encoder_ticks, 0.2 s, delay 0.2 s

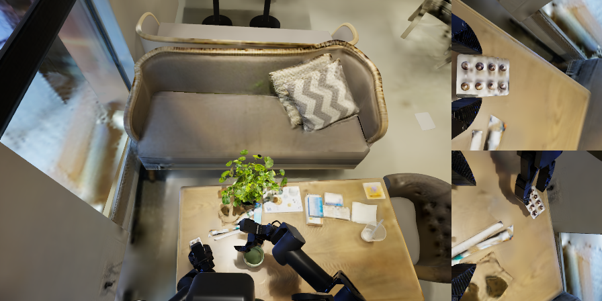R joints -6 -39 35 -115 2 40 47, 351 -69 161, 15 62 -77, 97 -24 0, 97. L joints 5 22 -51 -97 54 -1 70, 313 124 62, 58 27 -77, 42 -91 0, 58. Camera 53 -20 1504, 50 -1 -87, -5 -100 -2
1977,1602,2446,743,2069,2499,2580,97,2104,2296,1468,947,2663,2042,2843,58

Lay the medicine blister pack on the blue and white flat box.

1952,1615,2486,756,2085,2487,2596,97,2105,2296,1469,944,2661,2038,2842,50
